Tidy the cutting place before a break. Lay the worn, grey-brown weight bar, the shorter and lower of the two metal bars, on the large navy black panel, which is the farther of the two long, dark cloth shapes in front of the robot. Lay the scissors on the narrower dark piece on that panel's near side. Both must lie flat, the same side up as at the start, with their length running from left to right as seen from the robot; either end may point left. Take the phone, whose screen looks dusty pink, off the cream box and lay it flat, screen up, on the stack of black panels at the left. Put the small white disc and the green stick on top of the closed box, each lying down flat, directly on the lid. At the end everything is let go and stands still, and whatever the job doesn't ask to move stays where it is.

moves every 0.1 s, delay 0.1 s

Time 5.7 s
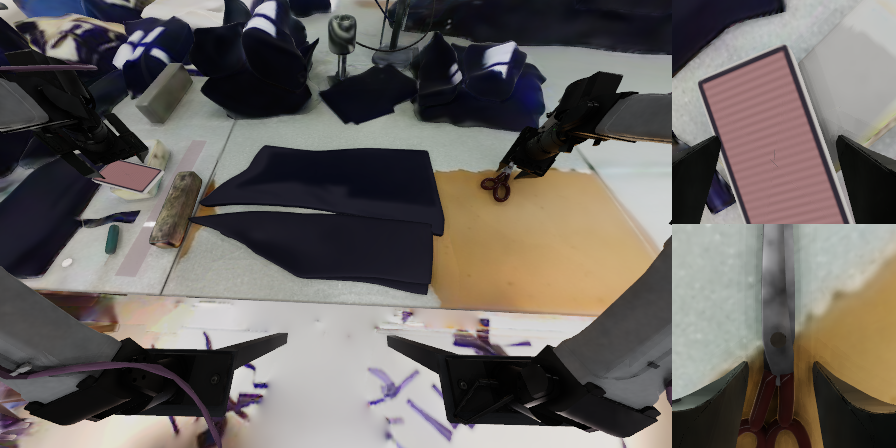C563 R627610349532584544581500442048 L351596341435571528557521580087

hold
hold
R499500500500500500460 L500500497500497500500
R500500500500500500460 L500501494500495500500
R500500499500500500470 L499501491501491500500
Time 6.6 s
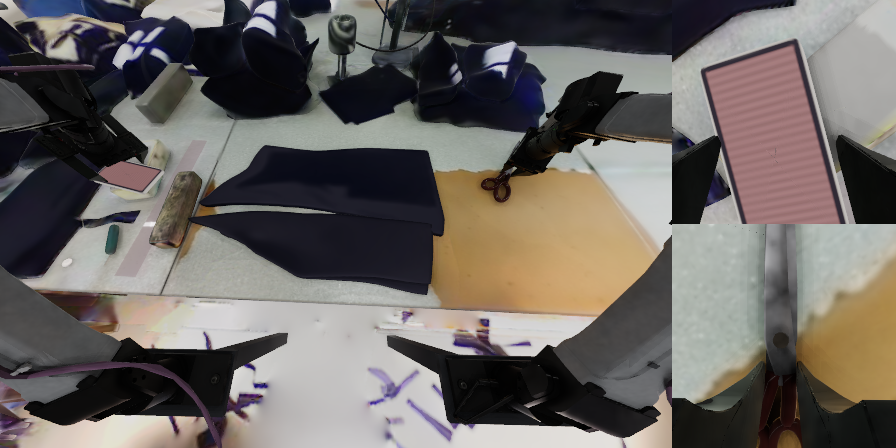C563 R627610349532584545581500442023 L352596340434572524548515586087

L499501490504486500500
L501502491505486498500
L502504491505486497500
L505505491505487496500
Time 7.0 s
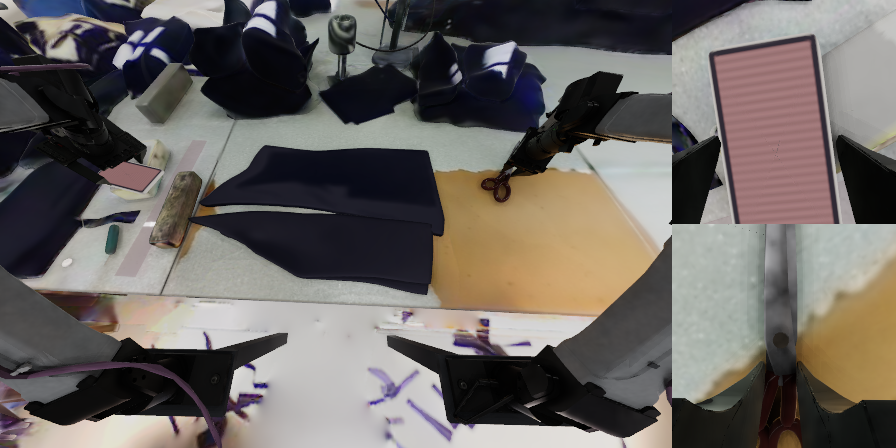C563 R627610349532584545581500442023 L352597338433572519537510592087

L508506493505487494500
L506505494503491495500
L505504496502495497500
L503503497
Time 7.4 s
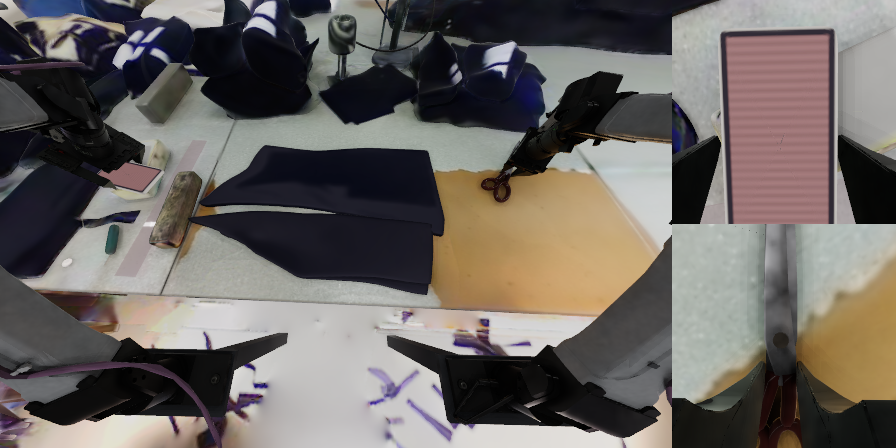C563 R627610349532584545581500442023 L353598337434574516527503596087

L503503496
L503503496
L503503496
L503503496
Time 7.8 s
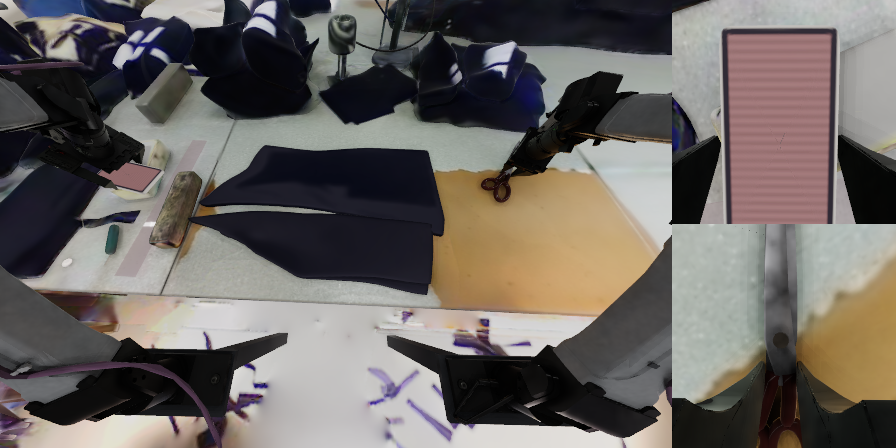C563 R627610349532584545581500442023 L353598337435574516526502596087

L503503497
L503503497498501499483
L503503497498501499483
L502502497498501499487
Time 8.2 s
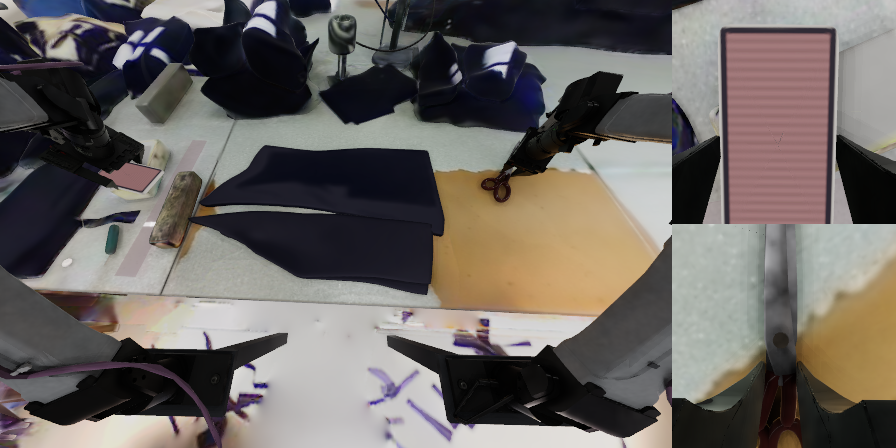C563 R627610349532584545581500442023 L354598337435574516526502597084

L502502497498501500487
L502502498498501500487
R500496499 L502498497
R500491499 L501494497
R500478499 L500482497
R500465499 L498470498
R499452501501499499490 L490463500502504501490
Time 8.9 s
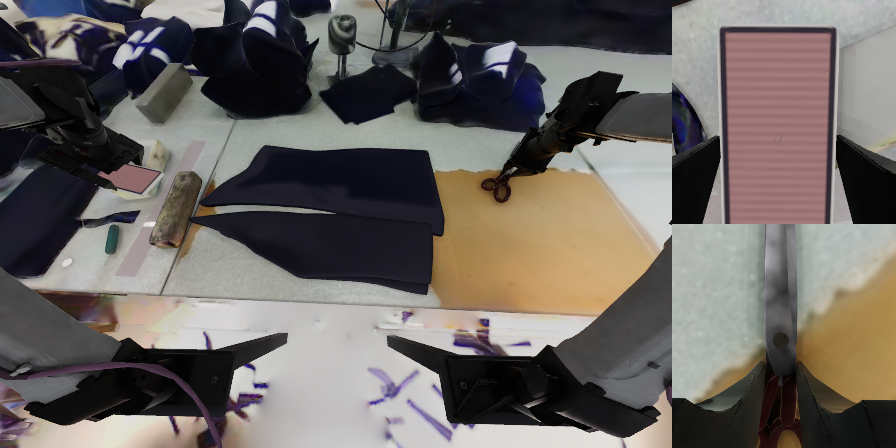C563 R626610347530586541581499442023 L355598334437577512526507596084

R498440506505498498490 L481457503505507502490
R491435508509493497490 L467458499507511503490
R483434507512488496490 L455458494509515504490
R471436502512482496490 L444460487509519506490
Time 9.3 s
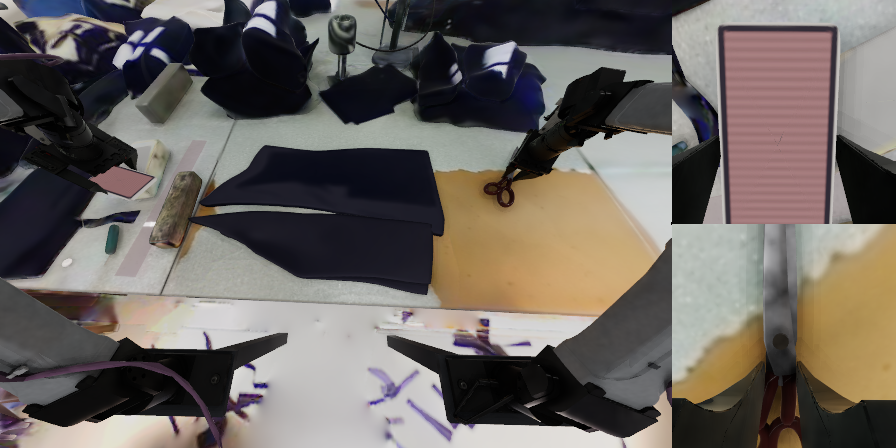C563 R624607343526589537584498445023 L349597330441579516534507594084

R460443498512477497490 L441460482508524506490
R451453495511473498490 L440460483508528506490
R448459492510472498490 L440460485508530506490
R448462490509471498490 L441460487509531507490
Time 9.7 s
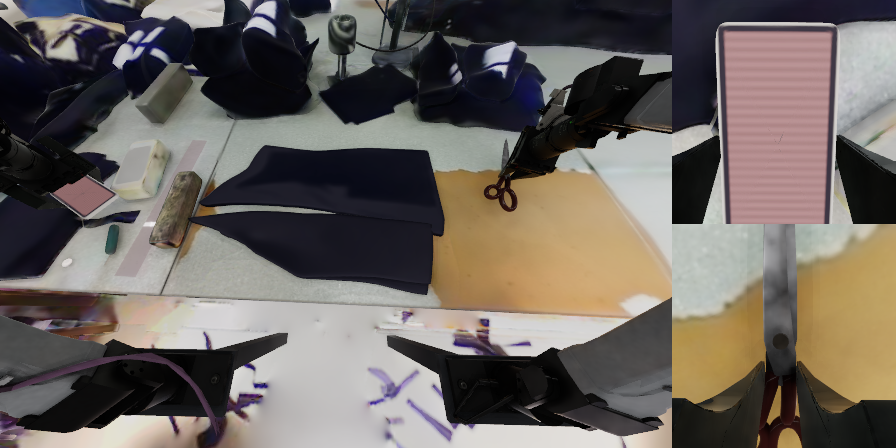C563 R611602337516588544594500466023 L330598318448581528552504585084

R449461492510471498490 L440460490510532508490
R449460492511471499490 L438459496511532509490
R449461492511471499490 L437461499511532509490
R449463492511471500490 L445470501510529509490
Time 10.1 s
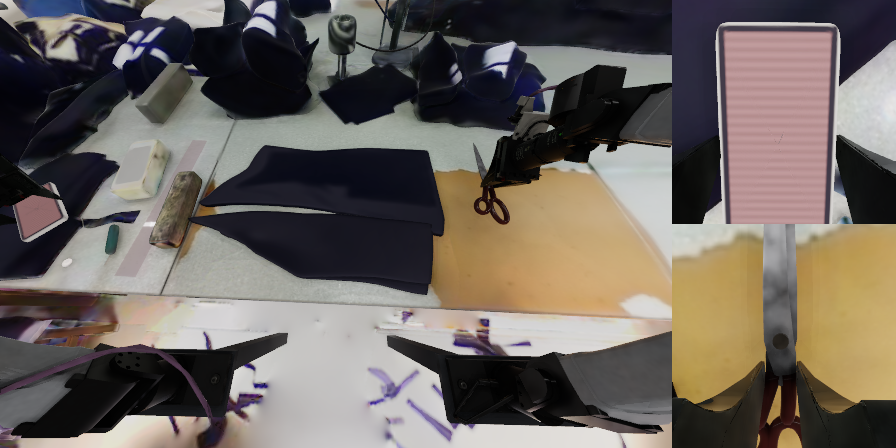C563 R595600329502589546600501493023 L312595308459581542572500570084

R448465492511471500490 L451474503510527509490
R447467491511471500490 L459478506510523509490
R447468490511471501490 L462480509510520510490
R447468490511471501490 L470487511509515511490
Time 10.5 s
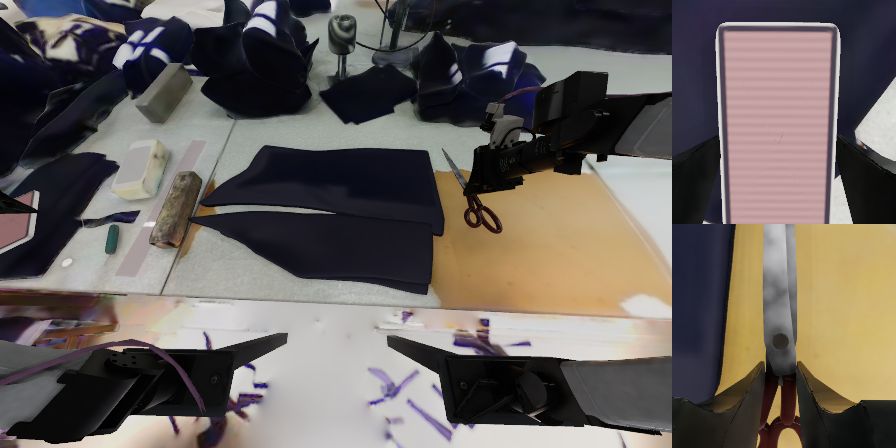C563 R581599322489588545598503518023 L302598303470581551583496556084

R447468489510471502490 L476494513509510511490
R446470488510471502490 L482497514508507510490
R446471486509471502490 L488503511507505507490
R446473483508471503490 L492505509505503505490
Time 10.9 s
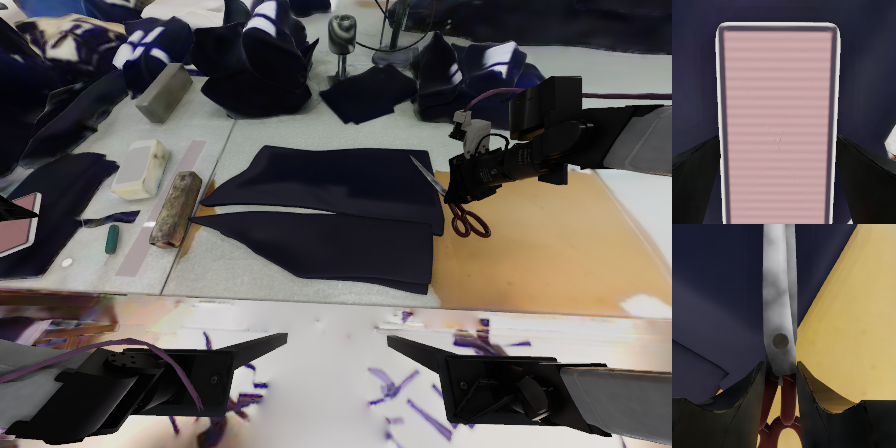C563 R563598315474587541587503549023 L297603304471577557588499547084

R446474483508472503490 L491502507504502504490
R445474483508472504490 L490496507505501504490
R445474482507472504490 L490497508505501504490
R445474481507472504490 L491497507504501504490
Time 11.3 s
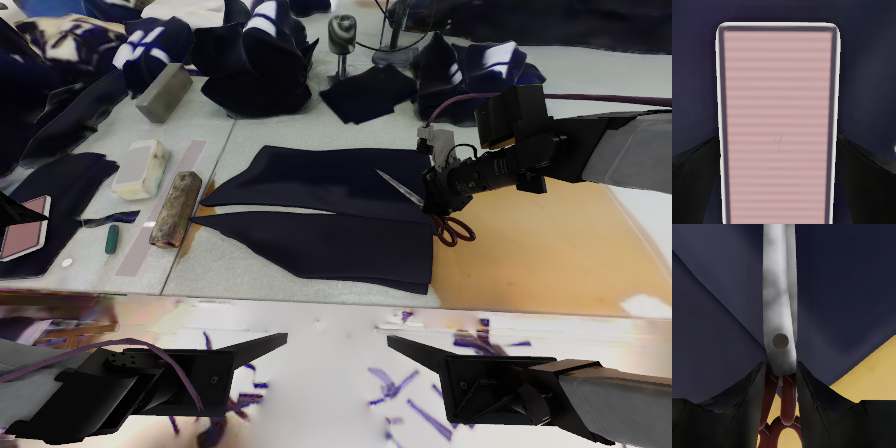C563 R548597307462587531569504572023 L297606305470576558589499547084

R445474481507472505490 L493497506504501503490
R445473482508472505490 L493496506504501502490
R445473482507472506490 L493496506504501502490
R444473484507473506490 L493496506504501502490
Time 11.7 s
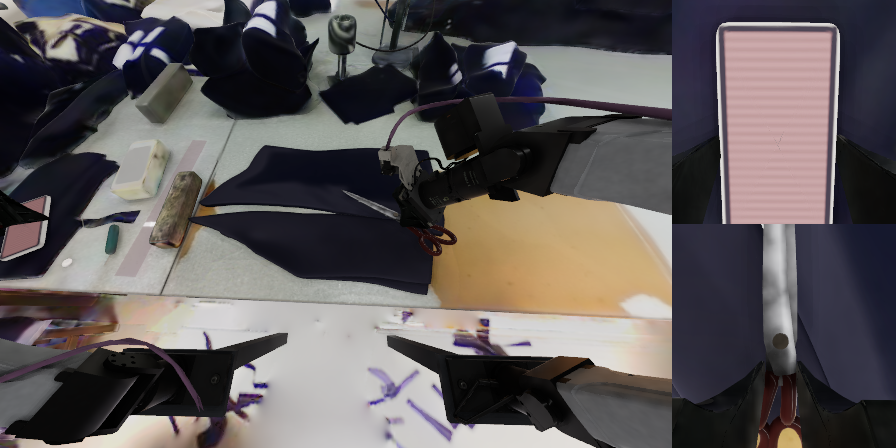C563 R534598300455587520549505587023 L297606305470576558589500547084

R443472486507473507490 L493496506504501502490
R446476491507475507490 L494496506503501502490
R450483492506477507490 L495497504
R460494495504482506490 L496497504
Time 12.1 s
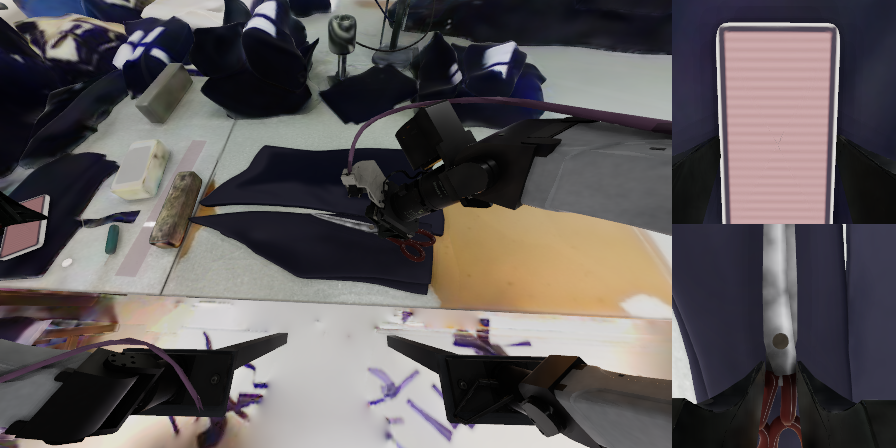C563 R520596292450586508524504597023 L296606305470575559589500546084

R467499498504486506490 L496497504
R475503505505491506490 L497497503
R482507505504495506490 L498497502
R488508501502497505490 L499497501
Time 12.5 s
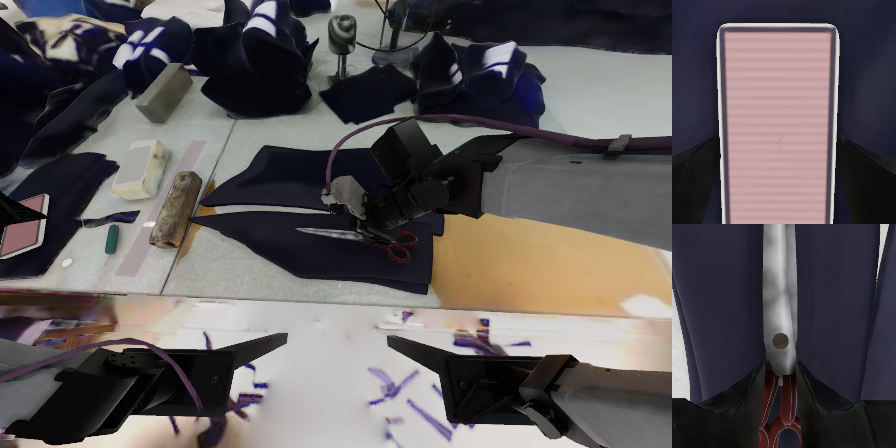C563 R514601291448585504512503599023 L295606306469574560589500546084

R491508497500497504490 L499497501
R490502499501497504490 L500497501
R489498501501497505490 L500498501
R489494501501497505490 L500498501
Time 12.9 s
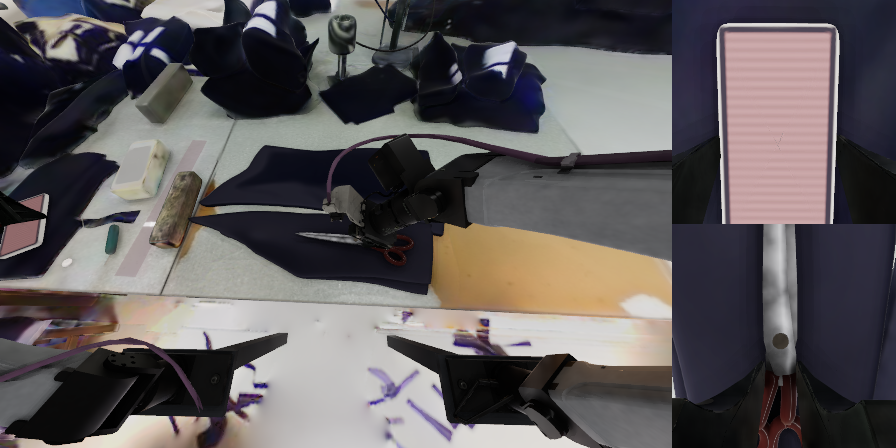C563 R514607291448585504512503599023 L295606306469574560589500546084

R489494500501497504490 L500498500
R489494500501497504490 L500498500
R489493500501497504490 L500498500
R489493500501497504490 L500498500
R489493500501497504490 L500498500
R490493500501498504490 L500498500
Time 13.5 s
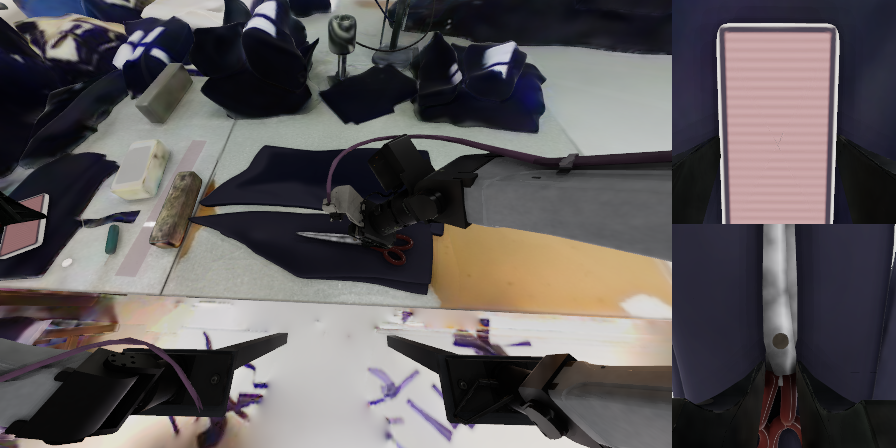C563 R513607291448585504511502599023 L295606306469574560589500546084

R491494500500498504490 L500498500
R493494500500499503490 L499498500
R495495501 L499498500
R496495502 L499498500
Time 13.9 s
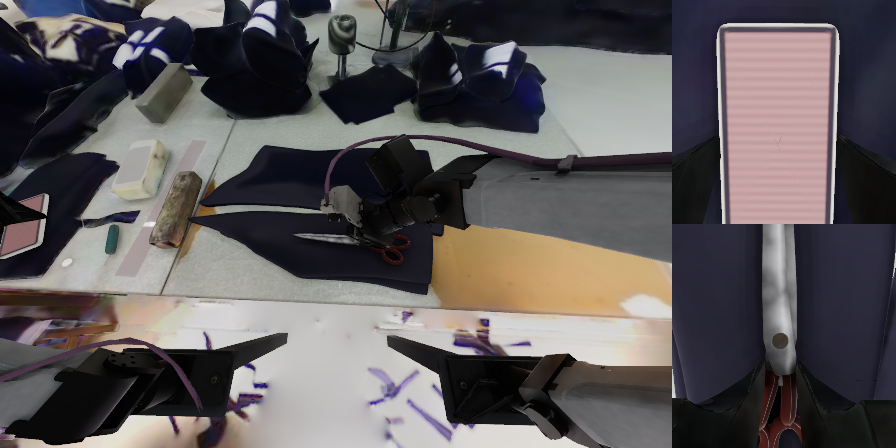C563 R512607290446584503510503600023 L295606306469574560589500546084

R497496503 L499498500
R498496503
R498496503
R499497504
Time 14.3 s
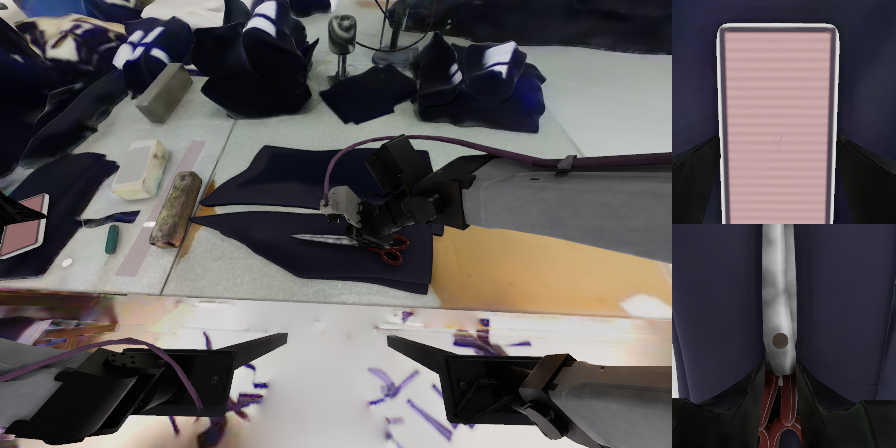C563 R511606290445584502509503600023 L295606306469574560589500546084

R500497504 L499498500
R500498503
R501499502
R502499502
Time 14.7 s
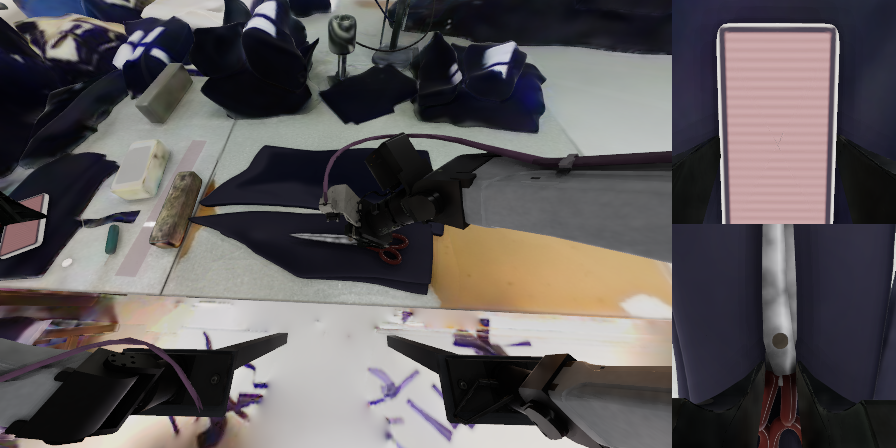C563 R510606290444583503509503600023 L295606306469574560589500546084

R502499502
R501499502
R501499502
R502500501
R502500501
R502500501
hold
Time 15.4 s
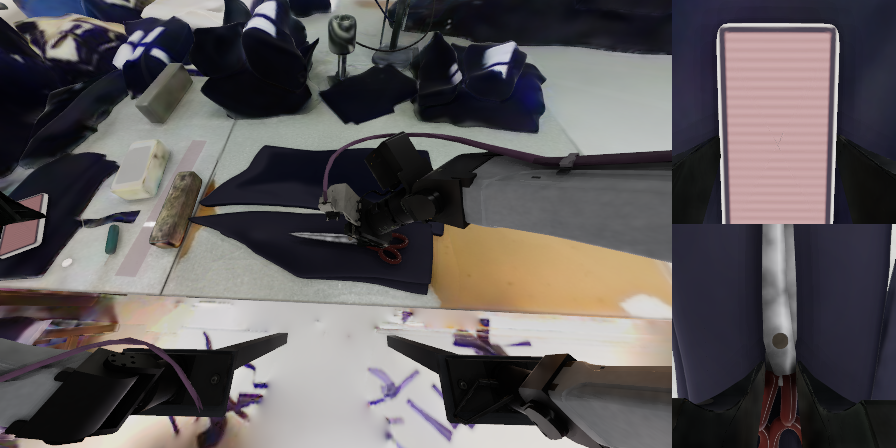C563 R511605291445583503509502600023 L295606306469574560589500546084

hold
hold
R501500500500500500521 L500500499500500500514
R501500500500500500521 L500499500500500500505
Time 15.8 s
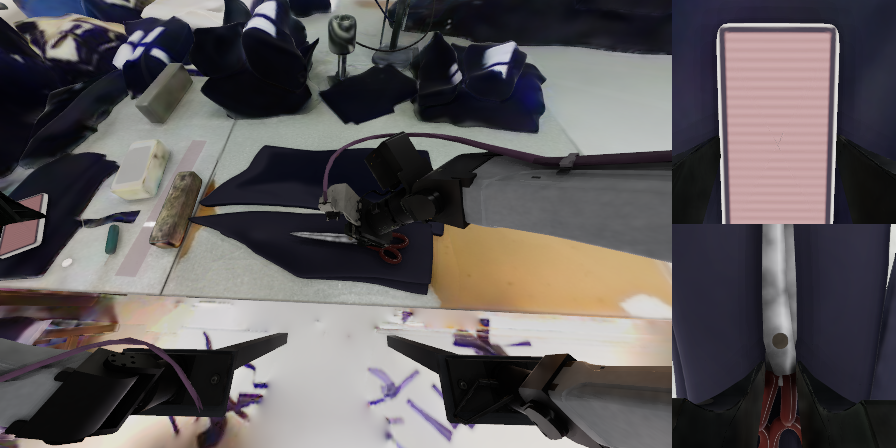C563 R511606291445583504509502600025 L295606306469574560589500546084

R501500500500500500518
R502502498
R502502498 L502503499
R502502498 L502503499
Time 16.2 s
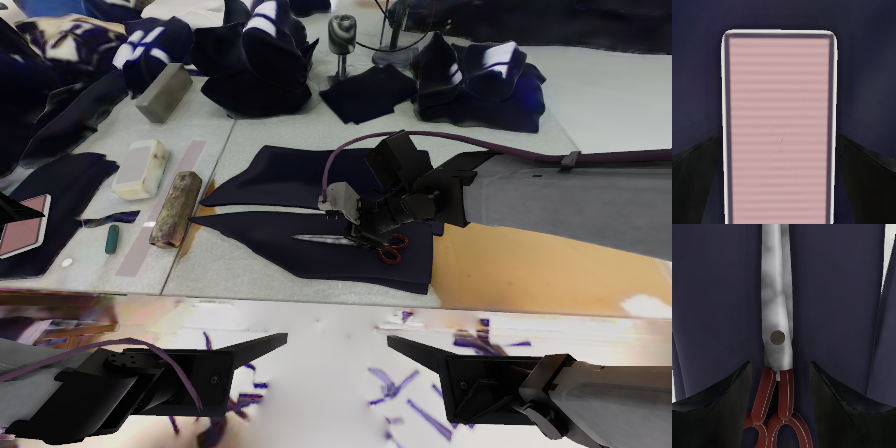C563 R510605291445583504509502600043 L295605306469573561589500546086

R502502498 L502503499
R502498498 L502498499
R502494497 L502493499
R501483498 L501480499
R500471499 L498467501
R499461503 L496456502502500503500
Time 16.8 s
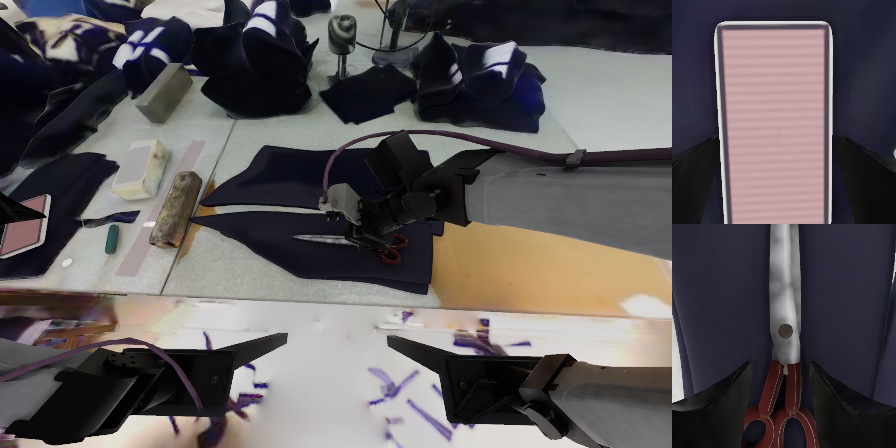C563 R512603290446584501510505599043 L297603305472576559589497546086

R500457505503501502500 L496450503503500504500
R509461502503503502500 L504452501502500504460
R517466500502505502500 L511453500502501504460
R534471498501511501500 L522457497502501505463
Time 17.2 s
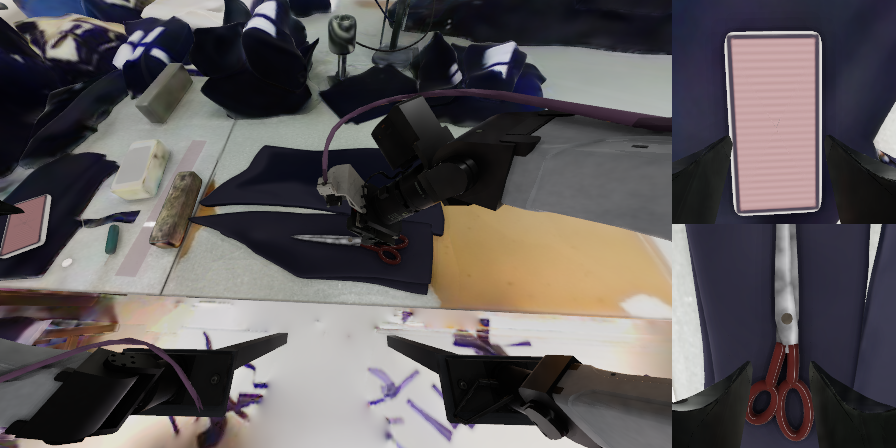C563 R513591289445584504511503599043 L297595305473576559589497546047

R545474497501514501500 L531463495501501505484
R555478492500517500500 L545474494500502503491
R561485486498518499500 L555484495499502501500
R563488486497519498500 L564490492497502500500
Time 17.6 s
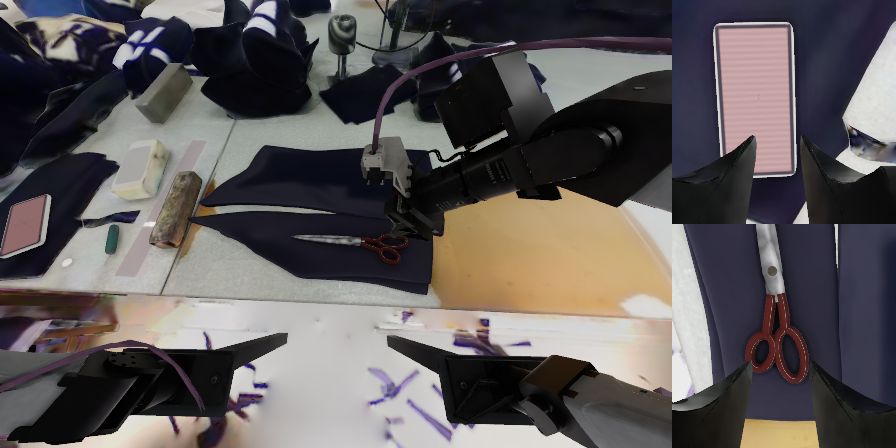C563 R529580289445582516528500596043 L309587303471575560590498545032

R562488486497519498500 L568490490497502500500
R559489487497517499500 L569490489497502501500
R557490487498516499500 L569492488498502502500
R547493489498512499500 L566505488497502502500
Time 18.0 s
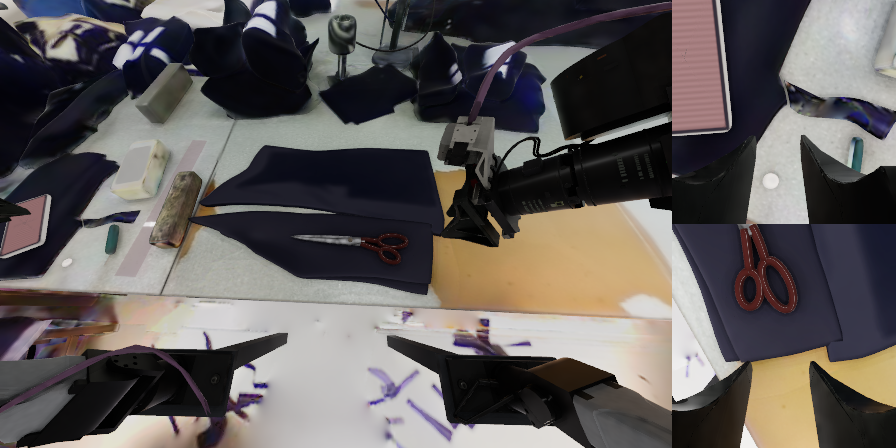C563 R550573286451583528550501586043 L332585300475577559591498541032

R537494490499509500500 L563517488497501501500
R524497493499504500500 L551526488496500500500
R516497496500502500500 L542530488496500499500
R507498498 L527523491497499500500
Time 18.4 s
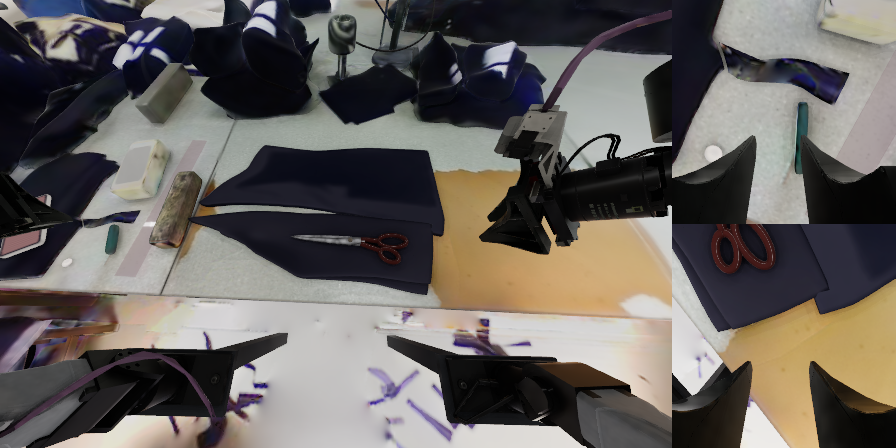C563 R560571283455583531559502581043 L349592298477578558592499538032

R503498499 L520516492
R501498499 L512506495
R501498499 L508501496
R501498499 L505499497
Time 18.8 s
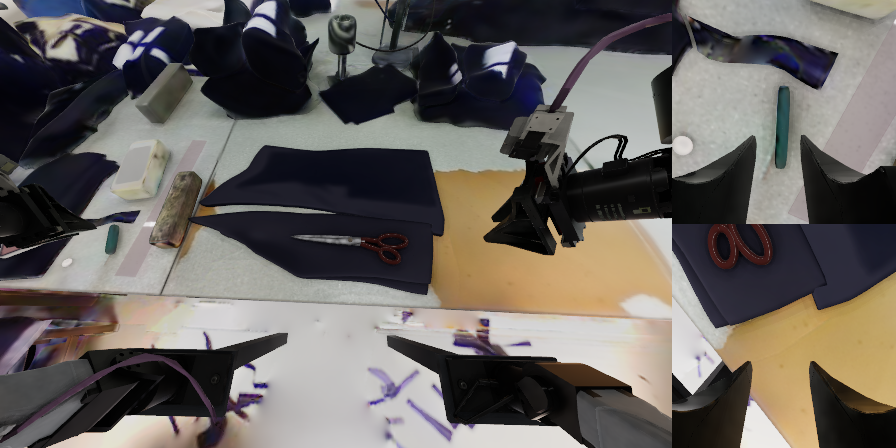C563 R561571283455583531559502581043 L353596296477579557592498539032

R500497500 L505499497
R500498500 L505500497
L504499498
L502500498
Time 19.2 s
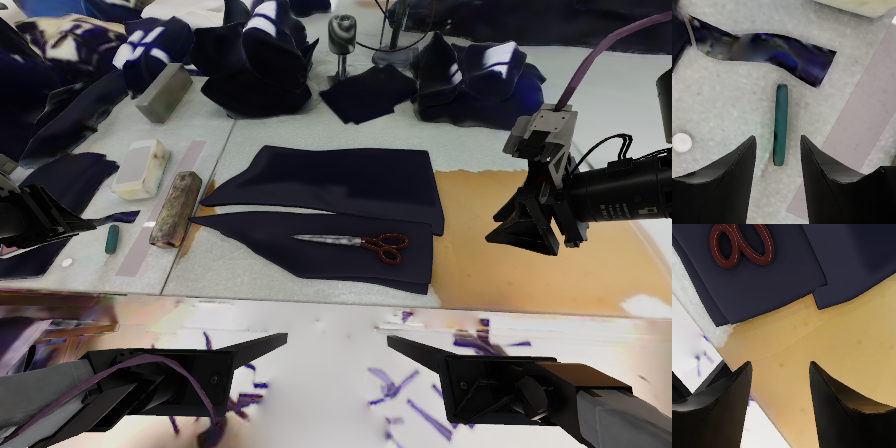C563 R561570283454583531558502581043 L354595296476579557592500539032

hold
hold
hold
hold
